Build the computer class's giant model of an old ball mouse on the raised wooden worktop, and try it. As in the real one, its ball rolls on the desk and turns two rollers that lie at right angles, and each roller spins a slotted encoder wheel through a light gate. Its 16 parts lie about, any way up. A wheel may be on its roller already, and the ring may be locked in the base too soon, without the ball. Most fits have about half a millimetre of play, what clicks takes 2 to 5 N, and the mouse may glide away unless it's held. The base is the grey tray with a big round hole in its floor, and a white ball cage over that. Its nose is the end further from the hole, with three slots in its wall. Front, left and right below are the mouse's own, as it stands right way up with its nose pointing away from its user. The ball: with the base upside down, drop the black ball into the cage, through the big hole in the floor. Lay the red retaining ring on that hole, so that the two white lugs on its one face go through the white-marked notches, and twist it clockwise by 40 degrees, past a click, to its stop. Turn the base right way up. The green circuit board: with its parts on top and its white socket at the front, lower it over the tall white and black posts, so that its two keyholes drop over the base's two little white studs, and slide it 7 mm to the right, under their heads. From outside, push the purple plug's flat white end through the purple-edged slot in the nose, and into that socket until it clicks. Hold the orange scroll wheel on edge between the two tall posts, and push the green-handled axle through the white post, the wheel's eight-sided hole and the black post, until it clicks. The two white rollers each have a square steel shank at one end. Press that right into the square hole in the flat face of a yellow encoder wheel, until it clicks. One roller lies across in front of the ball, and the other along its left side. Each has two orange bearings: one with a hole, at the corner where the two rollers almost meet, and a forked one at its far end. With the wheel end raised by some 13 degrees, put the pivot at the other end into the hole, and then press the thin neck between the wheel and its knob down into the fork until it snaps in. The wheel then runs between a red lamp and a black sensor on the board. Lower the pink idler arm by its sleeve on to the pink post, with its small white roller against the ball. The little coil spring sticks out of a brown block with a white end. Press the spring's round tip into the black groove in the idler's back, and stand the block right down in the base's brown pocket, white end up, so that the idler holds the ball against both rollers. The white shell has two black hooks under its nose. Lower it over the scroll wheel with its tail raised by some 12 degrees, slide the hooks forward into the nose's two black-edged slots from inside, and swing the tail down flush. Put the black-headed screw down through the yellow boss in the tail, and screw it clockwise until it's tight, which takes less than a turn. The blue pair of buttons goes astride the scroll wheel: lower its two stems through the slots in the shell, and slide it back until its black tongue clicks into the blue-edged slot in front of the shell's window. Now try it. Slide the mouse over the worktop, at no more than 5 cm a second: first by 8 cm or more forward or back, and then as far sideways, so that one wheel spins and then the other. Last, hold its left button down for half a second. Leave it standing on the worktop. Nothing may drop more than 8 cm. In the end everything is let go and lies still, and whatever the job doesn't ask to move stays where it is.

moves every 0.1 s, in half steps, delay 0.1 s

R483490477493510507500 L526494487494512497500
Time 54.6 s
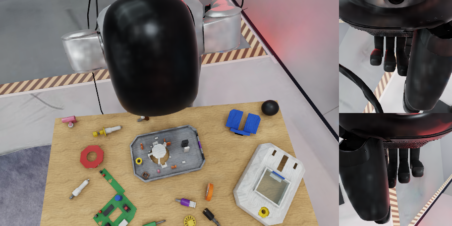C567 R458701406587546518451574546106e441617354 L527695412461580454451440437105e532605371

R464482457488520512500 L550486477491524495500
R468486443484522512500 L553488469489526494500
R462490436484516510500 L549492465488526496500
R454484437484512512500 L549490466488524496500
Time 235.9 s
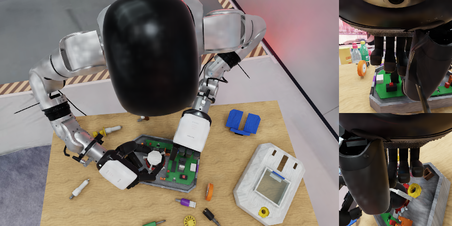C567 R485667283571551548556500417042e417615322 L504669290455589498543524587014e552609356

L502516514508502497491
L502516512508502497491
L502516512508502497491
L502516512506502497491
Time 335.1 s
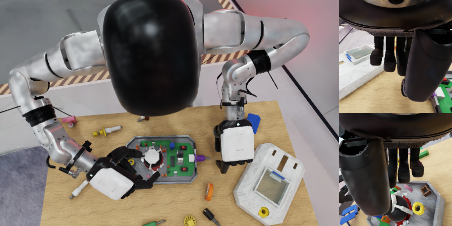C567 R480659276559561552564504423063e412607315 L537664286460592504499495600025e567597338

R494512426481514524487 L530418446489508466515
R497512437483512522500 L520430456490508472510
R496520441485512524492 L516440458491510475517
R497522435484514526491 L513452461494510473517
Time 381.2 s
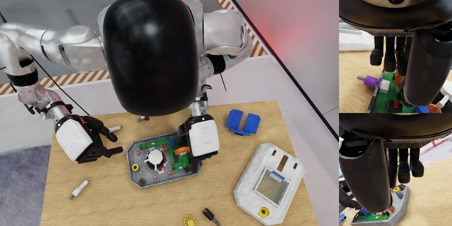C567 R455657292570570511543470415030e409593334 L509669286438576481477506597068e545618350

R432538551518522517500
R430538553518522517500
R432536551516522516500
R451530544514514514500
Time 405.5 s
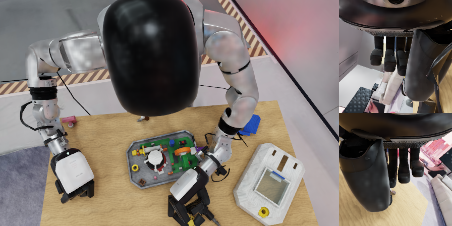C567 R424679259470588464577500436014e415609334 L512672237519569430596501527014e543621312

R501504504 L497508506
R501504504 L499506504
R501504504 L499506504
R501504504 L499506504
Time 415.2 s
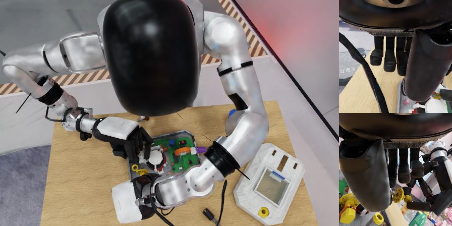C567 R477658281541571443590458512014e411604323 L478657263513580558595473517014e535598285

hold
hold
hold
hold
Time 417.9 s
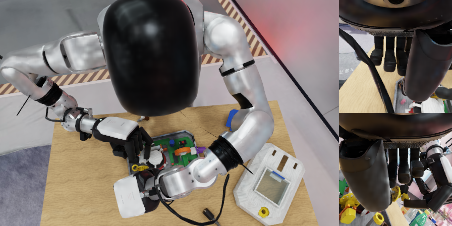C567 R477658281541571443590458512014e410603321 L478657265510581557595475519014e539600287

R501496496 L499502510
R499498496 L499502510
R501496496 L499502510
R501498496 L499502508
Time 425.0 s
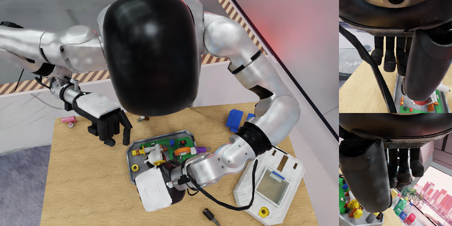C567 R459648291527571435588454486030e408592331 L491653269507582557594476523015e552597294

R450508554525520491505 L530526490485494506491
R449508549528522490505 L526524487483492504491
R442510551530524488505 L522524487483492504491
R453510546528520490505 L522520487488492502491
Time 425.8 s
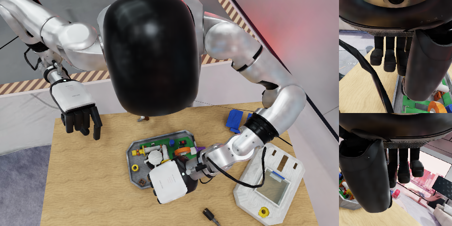C567 R438648297512581443574454451031e414583347 L497663271500587550594484528014e558599301

R430528539542536488505e509472509 L508530483
R431532543544536490505e510474512 L510530483498496500491
R435536547546536492505 L510520483
R438538552546534492505 L508510485
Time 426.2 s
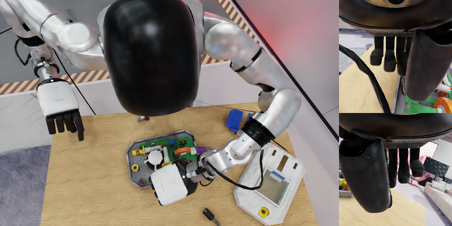C567 R426652299505589456560462430032e415580348 L497668270499586551595484529015e556601301

R439540558546534492505 L508504487
R441540562546534492505 L508502487
R446540569543534494500e507484507 L508500487
R452534568539532495500e510486512 L508500487
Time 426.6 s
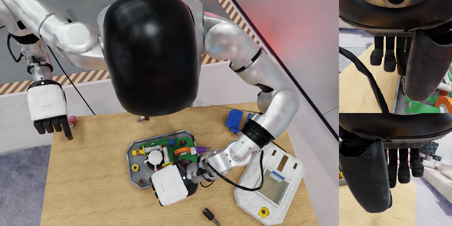C567 R415658303501596474545476414032e414578346 L497669270499586551595484529015e556602301

R463528565535526495500 L508500489
R471522561529520494500 L508500489
R478518557525516495500 L505498493
R480514556523514497500
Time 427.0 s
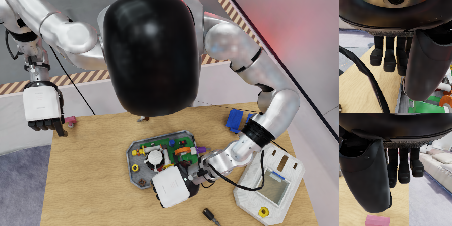C567 R409662308500599486532487406032e415577347 L498669269499587550594484530015e556602301

R487512553521512497500
R489512551521510495500
R489510553521510495500 L496498499
R489510553521510497500
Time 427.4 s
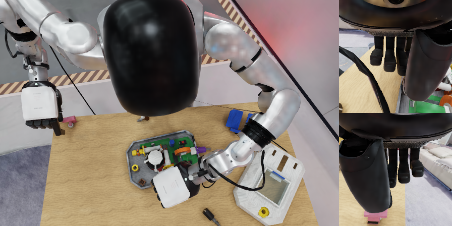C567 R407664310499600491527492404032e415577347 L498669269499587549594484531015e556602301

R489510553519510497500
R493508550517508496500
R496504546515506496500
R500502540513504496500
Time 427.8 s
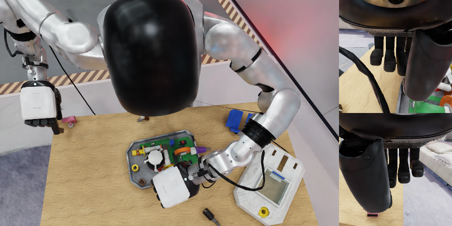C567 R405665312499600495524495403032e415577347 L498669269499587549594484530015e556602301

R501502538513504496500
R501502538513504496500
R503502539513504496500
R502500531508502497500
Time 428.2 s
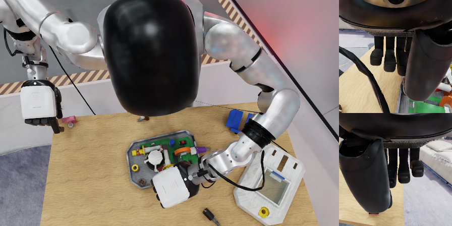C567 R405665313500600497523497403032e415577347 L498669269499587549594484530015e556602301

R499500520
R500500512
R501500506
hold
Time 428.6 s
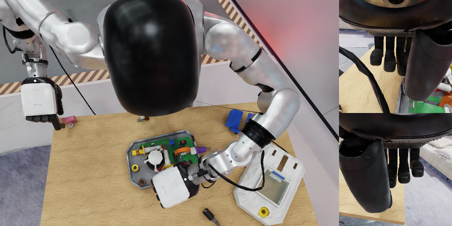C567 R405665316500600500522500402032e415576347 L498669269499587549594484530015e556602301

hold
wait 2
L505498497498498498491
L507498493496496497491
L507498495490496497491
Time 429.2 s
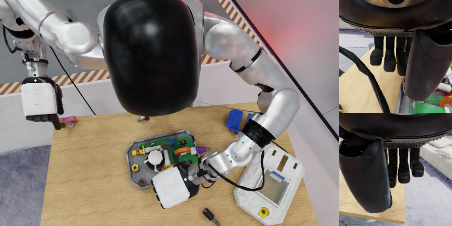C567 R405665317500600500522500403033e415576347 L498669268499587549594484531015e556602301

L508498497486496496491
L506500499483498494491
L502498498480498495491
L502498498486500496491
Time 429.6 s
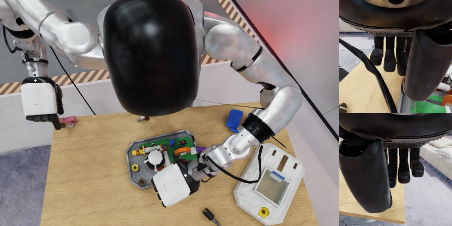C567 R405665317500600500522500403033e415576347 L499669268500590543593484534015e558601303

L504498499492500497491
hold
L504502501
L506502501
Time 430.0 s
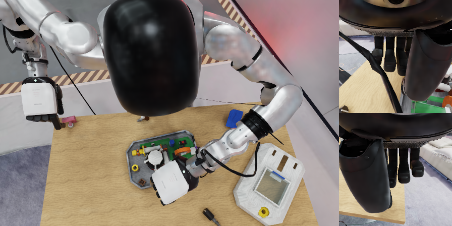C567 R405665317500600500522500403033e415576347 L498668268500592540593485534015e558602304

L506502501
L504502503
L502504502
hold
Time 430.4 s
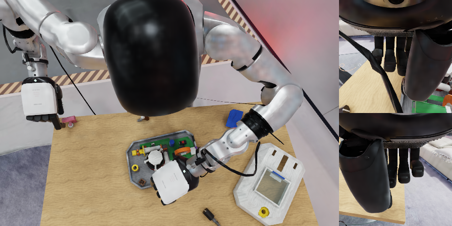C567 R405665316500600500522500403033e415576347 L499668268501592539593485534015e558602304

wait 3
L499502504502502500491
L501502506506502501491
L501502504
hold
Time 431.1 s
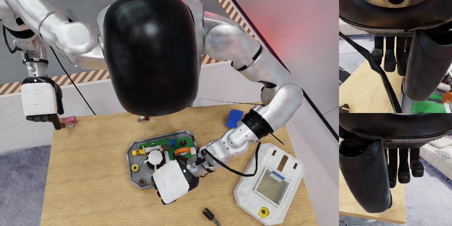C567 R405665316500600500522500403033e415576347 L499669269501592540593484534015e558602304

hold
hold
hold
hold
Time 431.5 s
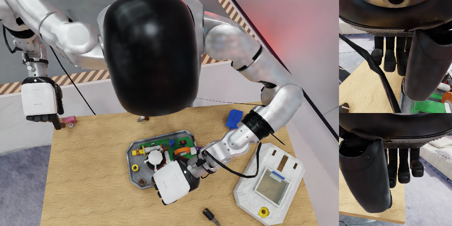C567 R405665316500600500522500403033e415576347 L499669268501591541593484534015e558602304

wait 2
L498500502
L497500504
L497502508
L495502509
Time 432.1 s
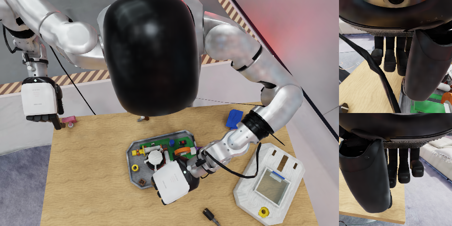C567 R405665316500600500522500403033e415576347 L499669269501591541593484534015e558602304

L497504510
L499504510
L499504508
L499502506
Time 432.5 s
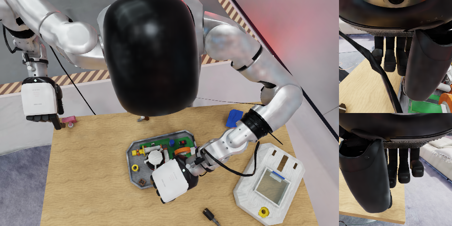C567 R405665316500600500522500403033e415576347 L498669270500591541593484534015e558602304

L501502506
L501502506
L501502506
L501502504
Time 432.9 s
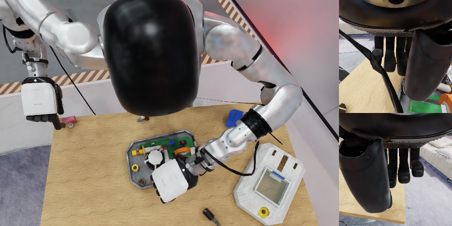C567 R405665316500600500522500403033e415576347 L498669270500591541593484534015e558602304

L499502504
hold
hold
hold
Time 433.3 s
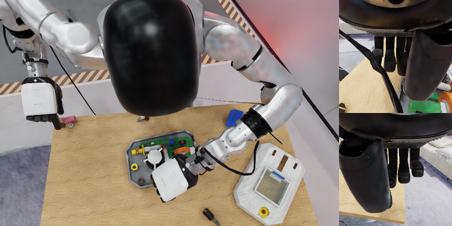C567 R405665316500600500522500403033e415576347 L498669270501591541593484534015e558602304

hold
L500508502506502501491
L498514502512502502491
L498518502520502505491
L500518502522500505491
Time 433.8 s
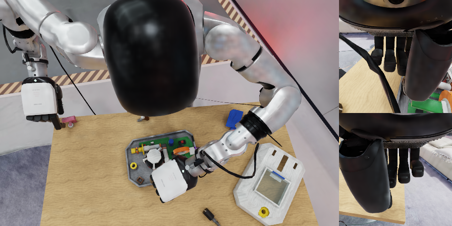C567 R405665316500600500522500403033e415576347 L498670270501590544593483532015e557602303

L502520502523500505491
L502520502523500505491
L505518505518498504491
L509514505514498502491
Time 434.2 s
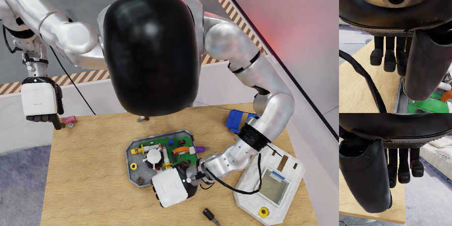C567 R405665316500600500522500403033e415576347 L498673270498584554594483529015e554604300

L511512506510498499491
L511514508510500497491
L509512505506498497491
L511510508507498495491
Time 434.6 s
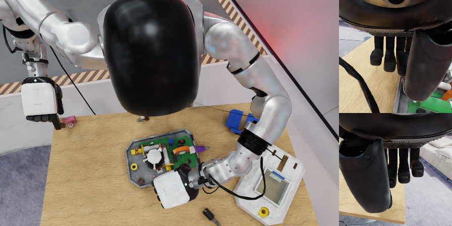C567 R405665316500600500522500403033e415576347 L498674270497581558594483529015e552604298

L506506503505498497491
L502502500502498498491
hold
hold
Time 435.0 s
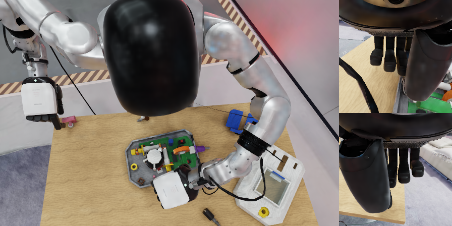C567 R405665316500600500522500403033e415576347 L498674270497581559594483528015e552604298

L502504500
L502504500
L502504500
L502502500
L502502500
hold
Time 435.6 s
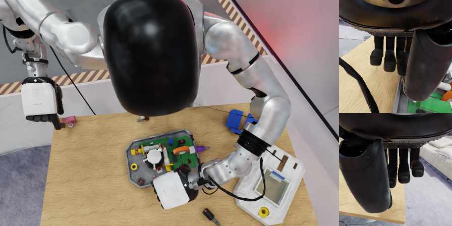C567 R405665316500600500522500403033e415576347 L498674270497581559594483529015e552604298

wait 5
R498512502 L502502500500500500514
R495524503502498500500
R495532505 L502502500500500500520
R497532506 L502502500500500500513
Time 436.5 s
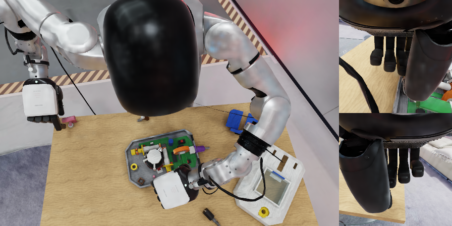C567 R405668316500600500522500403033e415579347 L498675271497580559594482529018e552604298

R499530506 L497496495500500502509
R499526506 L495494495498500502506
R499518506 L495484491498500502506
R499508504 L495476489498500502506
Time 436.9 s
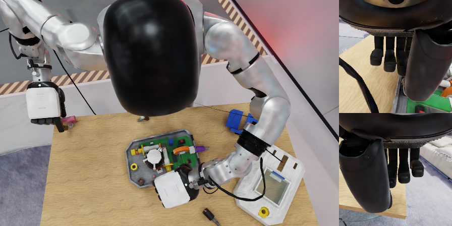C567 R404672317500600500523500403033e414583347 L498675271498580560594481529022e552604298

R500504502 L497478492500500502505
R502502500500498498464 L495476489499500504505
R502502500500498500464 L495474489499500504505
R502502498500498500489 L497474490500500502505
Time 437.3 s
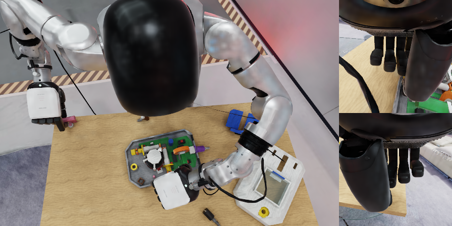C567 R404673317500600501523501403015e414584347 L498673270498580560594481529023e552603298

R502502498500498500492 L497474492498500502505
R500502498502498500492 L495474491498500502505
R500502498500500500492 L495474489498500502505
L495478489498500502505
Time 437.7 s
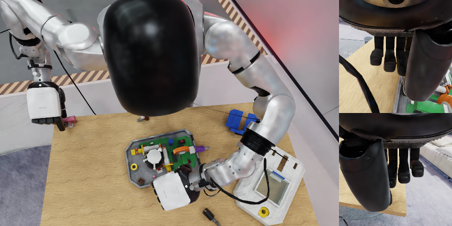C567 R404673317500600501523501403014e414584347 L498670270498580560594481528023e553602298

L497484492498500502505
L499488492498500502505
L499490492498500502505
L499490492498500502505
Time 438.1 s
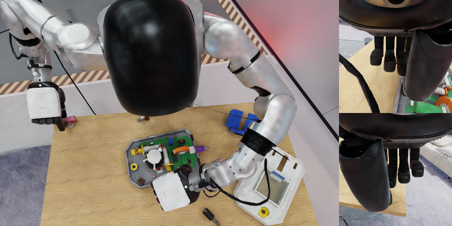C567 R404673317500600501523501403014e414584347 L498669269498580560594481528023e553601297

L499494494500498502505
L499496496500498502505
L500498498500500500505
L500500500500500500505
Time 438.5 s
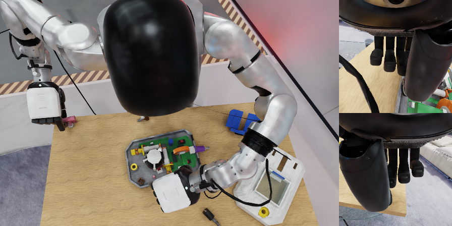C567 R404673317500600501523501403014e414583347 L498668268497580559594482529023e553601297

L500500500500500500505
R503488496 L500500500500500500505
R507474493 L500500500500500500505
R510460483 L500500502500500500505
R511454467 L500500500500500500505
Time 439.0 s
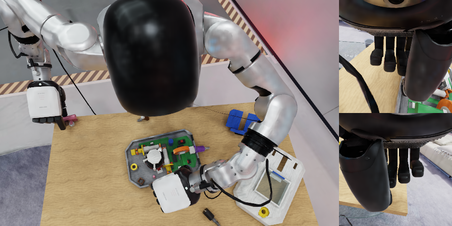C567 R405671318500600503524503403014e414581347 L498668268497580559594482529023e553601297

R508468471 L500500500500500500505
R503482478 L500502502500500500505
R500492488 L500502502500500500505
R495494495 L500500500500500500505
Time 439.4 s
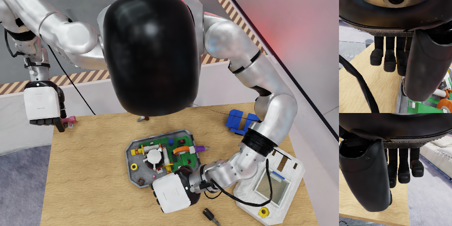C567 R407667314501600502524501403014e415576346 L498667268497581559594482529024e553601297

R494494497 L500500502500500500505
R494496497 L500500502500500500505
R498496498 L500500500500500500505
L500502500500500500505
